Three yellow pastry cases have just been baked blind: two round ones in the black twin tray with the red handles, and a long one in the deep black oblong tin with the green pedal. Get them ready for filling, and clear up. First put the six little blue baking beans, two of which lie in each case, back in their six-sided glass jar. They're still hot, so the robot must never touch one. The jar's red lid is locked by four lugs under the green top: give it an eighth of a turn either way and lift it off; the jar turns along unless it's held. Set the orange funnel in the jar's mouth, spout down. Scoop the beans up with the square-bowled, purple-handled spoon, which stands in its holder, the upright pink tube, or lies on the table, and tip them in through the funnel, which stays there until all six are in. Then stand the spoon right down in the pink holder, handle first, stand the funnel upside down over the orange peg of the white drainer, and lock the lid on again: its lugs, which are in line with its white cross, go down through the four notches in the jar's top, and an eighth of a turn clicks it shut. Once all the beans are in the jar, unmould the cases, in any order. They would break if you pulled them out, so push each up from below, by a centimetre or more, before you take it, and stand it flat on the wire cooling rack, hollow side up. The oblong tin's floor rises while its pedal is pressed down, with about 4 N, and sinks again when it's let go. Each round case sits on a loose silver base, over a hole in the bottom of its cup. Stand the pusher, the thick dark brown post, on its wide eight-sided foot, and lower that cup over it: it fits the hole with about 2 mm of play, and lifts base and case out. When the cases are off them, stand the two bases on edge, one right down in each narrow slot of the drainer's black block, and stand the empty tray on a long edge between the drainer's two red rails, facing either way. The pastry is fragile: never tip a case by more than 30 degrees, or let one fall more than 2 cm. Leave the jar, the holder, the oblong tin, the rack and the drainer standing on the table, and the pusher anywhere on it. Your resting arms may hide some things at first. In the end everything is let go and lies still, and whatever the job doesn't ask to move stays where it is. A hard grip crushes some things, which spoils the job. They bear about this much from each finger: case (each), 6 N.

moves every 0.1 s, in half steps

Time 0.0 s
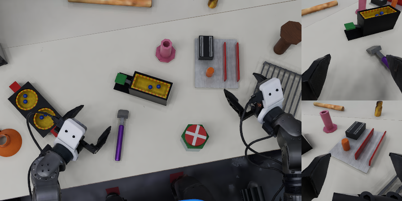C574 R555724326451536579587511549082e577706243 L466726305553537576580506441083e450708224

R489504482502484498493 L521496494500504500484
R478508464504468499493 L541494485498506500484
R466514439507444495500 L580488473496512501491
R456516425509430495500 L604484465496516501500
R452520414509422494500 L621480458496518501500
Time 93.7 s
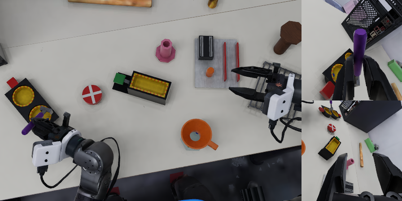C574 R541685315407523529503429570033e587687258 L432712298413521545522436573013e461714235

L476518496483480495490
L496510499490494498490
L508506499495502503490
L510500502497504504490
L512500502497506504490
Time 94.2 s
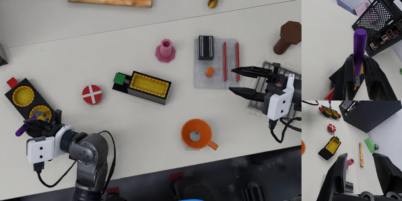C574 R541685315407523529503429570033e587687258 L429714297411526536514439578013e462714238

L512498502497506504490
L511498504499506504490
L506498501
hold
hold
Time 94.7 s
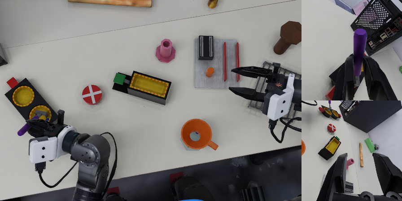C574 R541685315407523529503429570033e587687258 L430713297411525538517440578013e462714237

hold
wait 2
L497502504
L495504505500504500490
L493510505
L495518505e523510494
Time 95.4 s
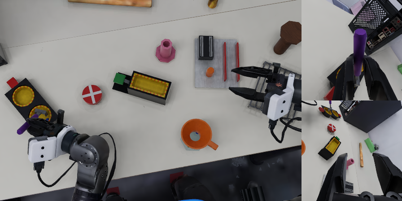C574 R541685315407523529503429570033e587687258 L430714298412524541519439577013e462714237

L498524502e534512494
L494524499
L490520498
L496522499498500502490
L498516502491506503490
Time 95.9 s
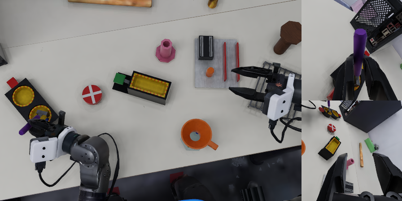C574 R541685315407523529503429570033e587687258 L429718299412524541520440578013e466715236

L499508506485512503490e499502492
L500500512479516504490e493500493
L502498513477518504490
L500498512475520506490
L502498513475520506490
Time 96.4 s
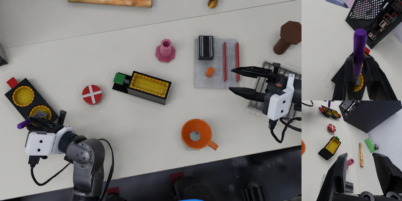C574 R541685315407523529503429570033e587687258 L429717300416525547532452582013e463715234

L504500513475520506490
L506502513475520506490
L505502515477522506490
L507502516477522506490
L507502516478522508490e488494500
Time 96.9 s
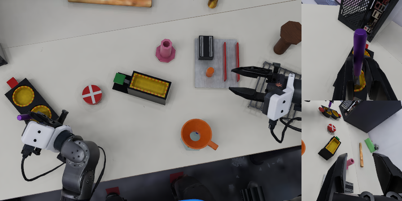C574 R541685315407523529503429570033e587687258 L429716303422529556549472583013e456712234

L508504514478522510490e489494502
L506504513478520510490
L504504511478520512490
L504504511478518510490
L508506512480520513490
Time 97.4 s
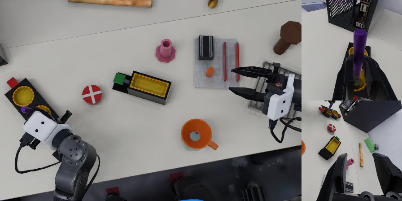C574 R541685315407523529503429570033e587687258 L430716306428530563563490577013e453710234

L510506512480520513490
L510508510479520515490
L510508510479518515490
L510508510479518517490
L510510510479518517490
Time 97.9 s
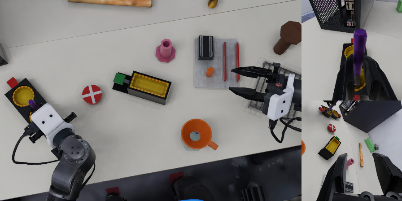C574 R541685315407523529503429570033e587687258 L432716309435530569574509566013e449707235

L508510510481518517490
L509510508483516517490
L509512506482516519490
L509512506482514521490
L505514507480514523490
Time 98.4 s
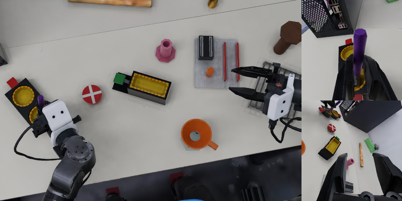C574 R541685315407524529503429570033e587687258 L435718311440529574580528553013e446704236

L503514507482512523490
L501516506481512525490
L501516504483510526490
L499518504483510526490
L501518504483506527490
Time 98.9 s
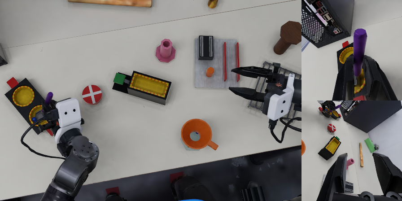C574 R541685315407524529503429570033e587687258 L438720313443527578578548540013e445703238

L503518505481502527490
L506518503481498529490
L506516503483498529490
L504516503485496530490
L504514503485496530490
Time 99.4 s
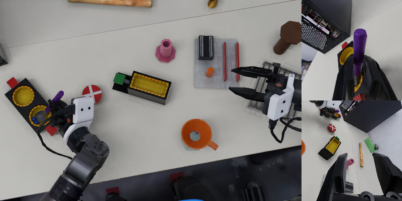C574 R541685315407524529503429570033e587687258 L441723314440524576566568531013e447703243

L501514504485496530490
L500514502485498528490
L496510501490496521490
L498510500488498520490
L500510502488498524490
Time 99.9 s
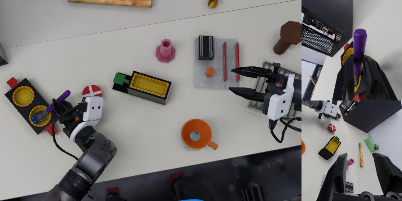C574 R541685315407524529503429570033e587687258 L443725315436519575553581525013e450704247

L502510502485498528490
L502508500485500528490
L498506500489498518490
L496502499494498509490
L496500499
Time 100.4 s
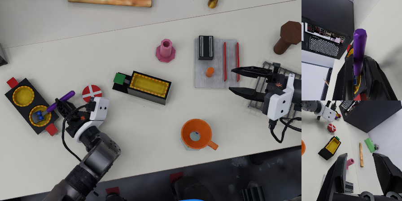C574 R541685315407524529503429570033e587687258 L444726315435515574541589518013e452704249

L496500499
L494500499
L496500501
L496500501
L496498501
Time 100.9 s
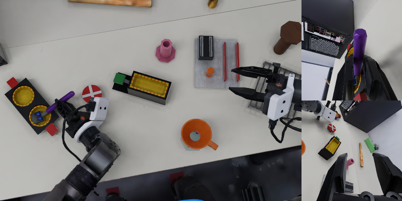C574 R541685315407524529503429570033e587687258 L443727315434515574540590518013e452704249

hold
hold
hold
hold
L504488501500504500490
L508476499500510502490
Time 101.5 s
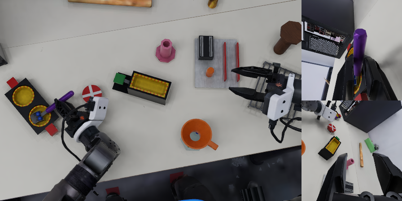C574 R541685315407524529503429570033e587687258 L443726315434515574541590517013e452704249

L517466495500518502490
L526464490499524504490
L542468483500534502490
L553476475498542500490
L560478470498546500490
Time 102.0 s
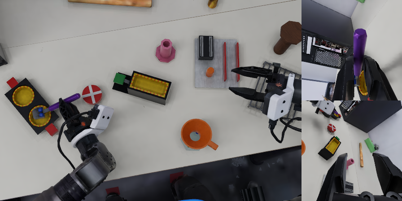C574 R541685315407524529503429570033e587687258 L449718312451514586542590509013e444699245

L566478471498548498490
L566480471498548498490
L564482471498548498490
L564486469498548498490
L564486469500548498490
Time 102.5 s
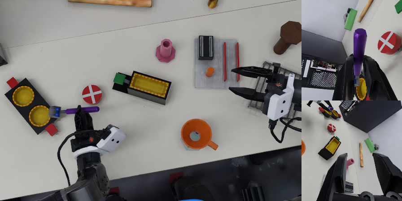C574 R541685315407524529503429570033e587687258 L461714307483516597542590492013e437690240

L564488469500548498490
L564488469500548498490
L564488469498548498490
L565490467499548496490
L563490466498548498490
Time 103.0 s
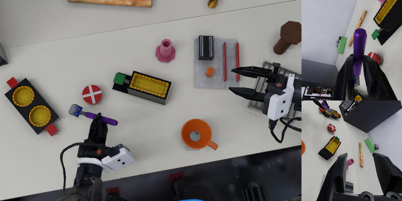C574 R541685315407524529503429570033e587687258 L473711301517517597538590478013e433681237

L563492464498548498490
L563490464498548498490
L563492462498548498490
L559494464498548498490
L555496463496548499490
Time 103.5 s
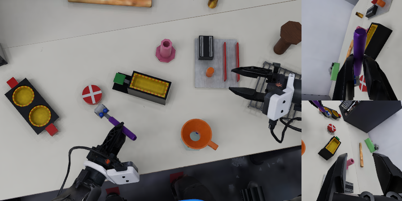C574 R541685315407524529503429570033e587687258 L486708295550516585529590466013e431675235

L555498463496548499490
L556498461496546499490
L556498461496546499490
L554498461496546499490
L553498463494546499490
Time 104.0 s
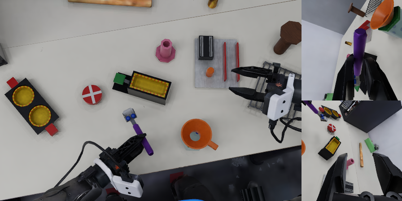C574 R541685315407524529503429570033e587687258 L498706288576517563515589458013e431674236

L551498462494546499490
L551498464496544497490
L551496464496544497490
L551498466496544499490
L548500468496544499490
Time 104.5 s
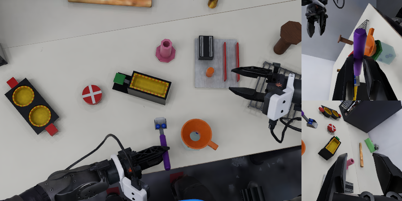C574 R541685315407524529503429570033e587687258 L510705281593517532499589455013e433677243

L548504468494544499490e518532538
L546506468494542497490e523534541
L546502471494542497490
L543502473492540499490
L531498485475528504490
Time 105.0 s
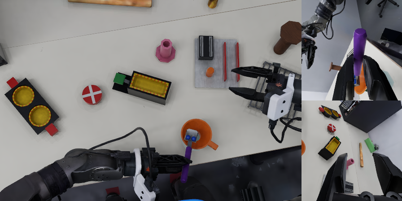C574 R541685315407524529503429570033e587687258 L521705274598518499484588456013e439682253

L519492497462516510490
L508484512453504512490
L507482516449500511490
L506482521447496513490
L508482524447496513490
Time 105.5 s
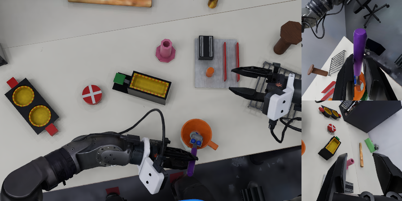C574 R541685315407524529503429570033e587687258 L523703276595527486471569433013e442678260

L508484526449494513490
L507486528449494513490e515492519
L507488530449494513490e519496520
L508486534451494512490
L510484536456494510490
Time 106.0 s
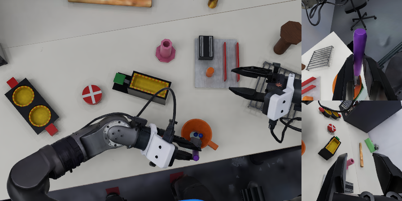C574 R541685315407524529503429570033e587687258 L525702280592532477465538414013e446676264

L508486536460496509490
L505488527473496505490
L501488518486494500490
L500488512496494497490
L501488508
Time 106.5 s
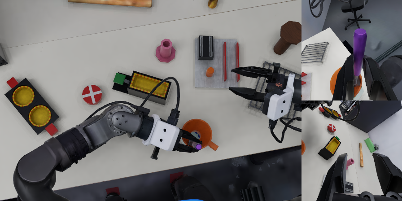C574 R541685315407524529503429570033e587687258 L526702283590533473465523409013e449675267

L503490509
L503488509
L503490507
L501494504
L499496504
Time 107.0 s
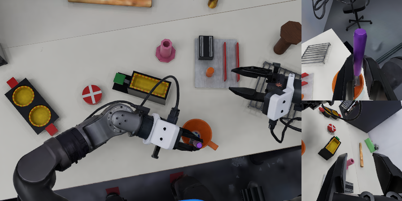C574 R541685315407524529503429570033e587687258 L526700284591532474466523409013e449674267

hold
hold
hold
hold
L500486500
L500470500502502500490
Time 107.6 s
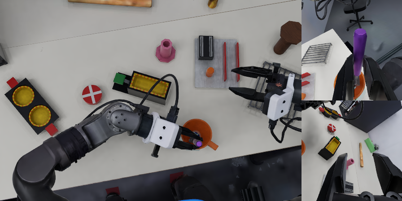C574 R541685315407524529503429570033e588687258 L526699285591532475467524409013e448674267

R489498502486504498500 L493472507514500500490
R481496503472506497500 L486486510526498503490
R465496504449512499500 L476506522548494504490
R454500506435516501500 L472518530564494505490
R446508507425518499500 L467524535572494505490
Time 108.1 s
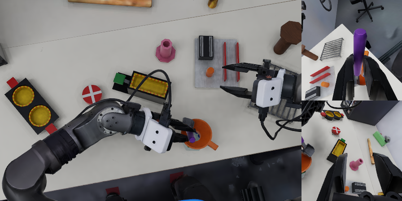C574 R536684316409532528507446584033e589681258 L522697289591538487469545416013e446671265

R446520507419520498500 L467528537574494507490
R448532505417520498500 L465528537576494507490
R450540505415520497500 L465528537576494507490e480522474
R453544504416520495500 L465528537576494507490e481526472
R453546504414522495500 L465524538578494506490
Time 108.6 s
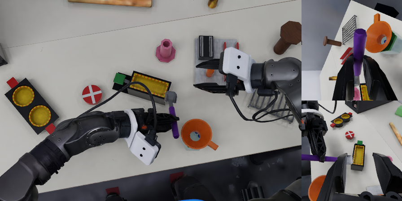C574 R522687317413547515519503598033e583675271 L513703298589541518471584454013e441674259

R457548505414522493500 L464520540580494508490
R457548505414522493500 L465522538578494508490
R457548505416520493500 L464522540576492507490
R455546504416520491500 L464522540578492508490
R454550506420520492500 L462520540578492508490
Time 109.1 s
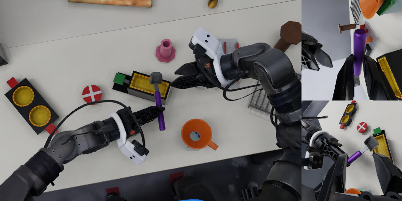C574 R511696318416554497533556576033e568673284 L505708305586528543468595503013e438679254

R454554506420520492500 L462518542578492508490
R464552506434518494500 L469514535566494507490
R474546508446514493500 L475512526554496505490
R491528506471510493500 L485508514532496504490
R499516506489504494500 L493506503516498503490
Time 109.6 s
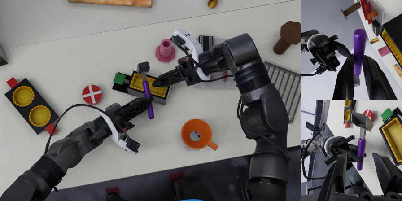C574 R504704318416552483541580543033e553671290 L500710312583511555464586537013e439685252

R506504503 L500504498
L503506494
L503506494
L503506494
L503506494
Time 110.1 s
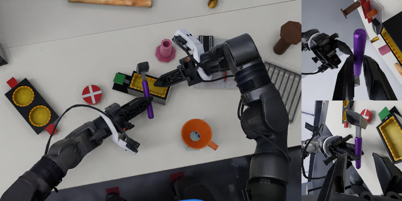C574 R504705318416552484542580543033e553671290 L500710312583511555464585538013e439685252

L503504494
L503502496
hold
hold
hold
R486508500
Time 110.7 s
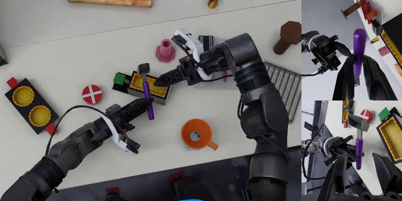C574 R504705318417553483542580544033e552671290 L500711311583511554464585538013e439685252

R472518497
R464524498500498500500
R466522496
R468522496
R472520497
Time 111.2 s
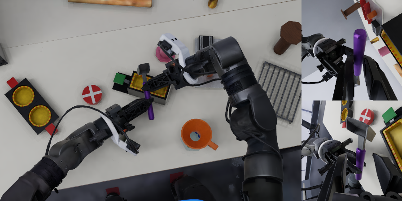C574 R498709317418554482542579545033e548673290 L500711311583511554464585538013e439685252

R480512497
R492506499
hold
hold
hold
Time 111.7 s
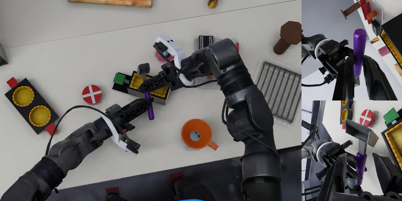C574 R495711317418554483542579545033e547674290 L500711311583511554464585538013e439685252

R498500498500502502467
R498500500500502502467
R498498498500500502480
R500498500498500502488
R500498500500500502488
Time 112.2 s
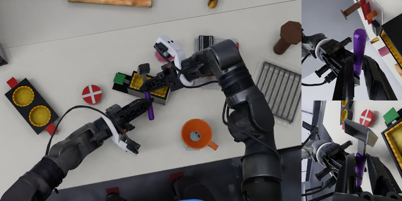C574 R495711317417553483542579544013e548675290 L500711311583511554464585538013e439685252

R500498500500500500488
hold
hold
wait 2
L500500500500500500522
L500500500500500500522
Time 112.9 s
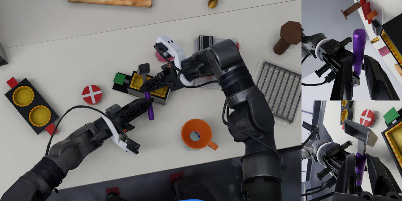C574 R495711317417553483542579544013e548675290 L500711311583511554464585538024e439685252

L500500500500500500518
hold
hold
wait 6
L480498486
L462496473
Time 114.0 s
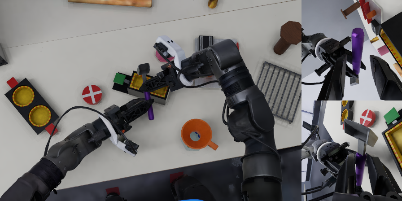C574 R495711317417553483541579545013e548675290 L498711310583511555463585538034e438684251

L446492462
L446490458
R504498501511498494490 L466492472
R506498501524494488490 L488494486
R510492502544492481490 L501496496
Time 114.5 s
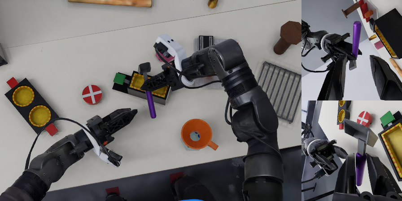C574 R496711318420559487545572553013e551676289 L490710304583511555464585538034e434680245

R512492502557494477490
R514484502568500482490
R513478504573504486490e559538476
R513472508576514495490e563542466
R512472510575522501490
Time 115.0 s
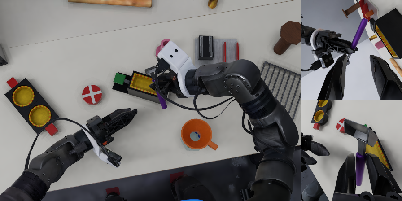C574 R501710320430568523555531577013e562685284 L490709304583511554464585538034e434680245

R502476500569526510490
R510466514570536516490
R513464517567542522490
R519464522565548524490
R517466519553542522490
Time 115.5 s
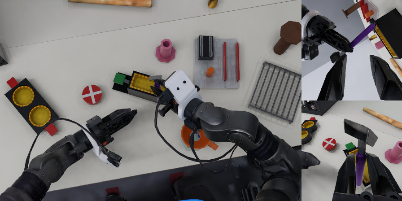C574 R503707320435541564572506569013e568700271 L490709304583511554464585538034e434680245

R515470517543536520490
R510480510527522511490
R507490505513512504490
R506496503506506501490
R506500501
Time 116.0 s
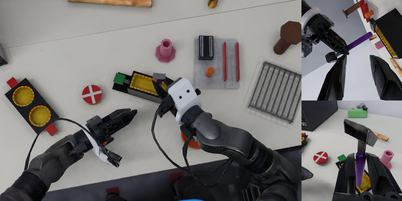C574 R504704322441527576579502561013e568704266 L490709304583511554464585538034e434680245

R504500501
R504502501
R504502501
hold
hold
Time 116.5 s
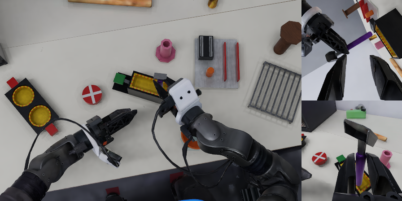C574 R504704322442526577580501559013e568704266 L490709304583511554464585538034e434680245

hold
hold
R503486519
R506472538
R514470580
R522480607
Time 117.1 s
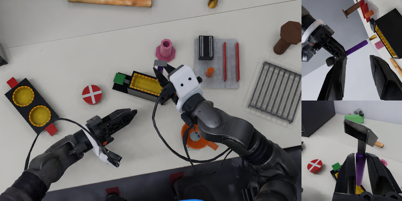C574 R505699331442525577580500560013e566701270 L490709304583511554464585538034e434680245

R528498629
R531510635
R527526610500506500490
R520536583
R512524545
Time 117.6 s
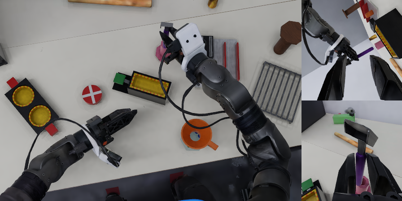C574 R509704353443527578581502559013e561696279 L490709304583511554464585538034e434680245

R508506524
R503492507
R499488504
R499488504
R499488504
